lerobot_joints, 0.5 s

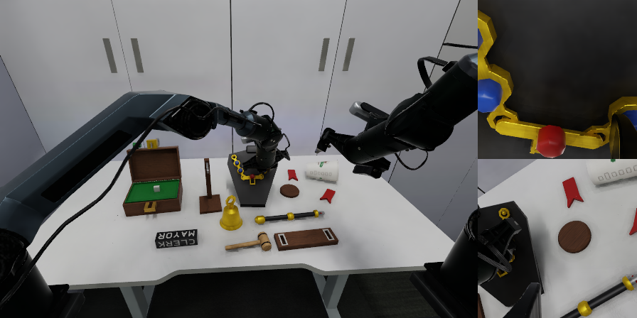R joints 25 79 -15 44 -25 5, 287 -237 244, 75 5 -66, -29 -87 -40, 100. L joints -48 155 -124 33 40 -80, 460 -92 109, 53 -11 -84, 14 -97 22, 13. Camera -175 34 505, 87 -5 -48, -6 -100 0
{"right_j1.pos": 25.0, "right_j2.pos": 79.0, "right_j3.pos": -14.5, "right_j4.pos": 44.0, "right_j5.pos": -25.0, "right_j6.pos": 5.3, "right_grip.pos": 100, "left_j1.pos": -48.0, "left_j2.pos": 154.8, "left_j3.pos": -124.2, "left_j4.pos": 33.1, "left_j5.pos": 39.7, "left_j6.pos": -80.0, "left_grip.pos": 13}

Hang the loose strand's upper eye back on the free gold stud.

{"right_j1.pos": 25.0, "right_j2.pos": 79.0, "right_j3.pos": -14.5, "right_j4.pos": 44.0, "right_j5.pos": -25.0, "right_j6.pos": 5.3, "right_grip.pos": 100, "left_j1.pos": -47.9, "left_j2.pos": 154.9, "left_j3.pos": -124.4, "left_j4.pos": 32.9, "left_j5.pos": 39.8, "left_j6.pos": -79.7, "left_grip.pos": 27}
